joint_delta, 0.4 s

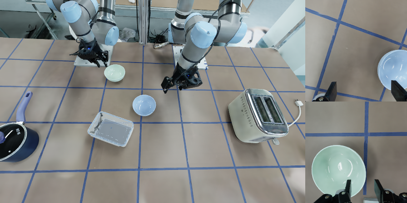R joints 77 -131 149 -108 -82 -14, 220 -246 116, 0 14 -99, 1 -99 -14, 42. L joints -96 -90 -119 -56 82 -25, 438 158 170, 5 -15 -99, 34 -93 16, 87. Camera 812 19 706, -50 6 -87, 2 100 6

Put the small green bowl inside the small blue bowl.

R503517538445503505499 L513511502485499513501
